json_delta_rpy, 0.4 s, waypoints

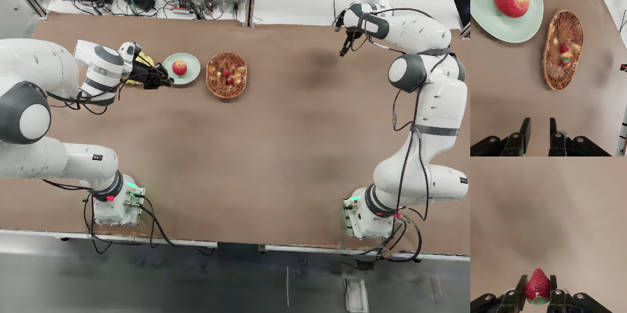R 764 -480 70, -2 2 -100, 91 -41 -2, 27. L 416 327 210, 23 -67 -70, 28 -65 71, 23. Camera -263 25 1120, 37 1 -93, 6 -100 1

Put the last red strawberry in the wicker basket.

{"right": {"position": {"x": -26.5, "y": 165.3, "z": 7.1}, "rotation": {"roll": 6.9, "pitch": -2.6, "yaw": -14.1}, "grip": 0.00}, "left": {"position": {"x": 0.1, "y": 0.2, "z": -0.3}, "rotation": {"roll": 0.1, "pitch": 0.0, "yaw": 0.0}}}
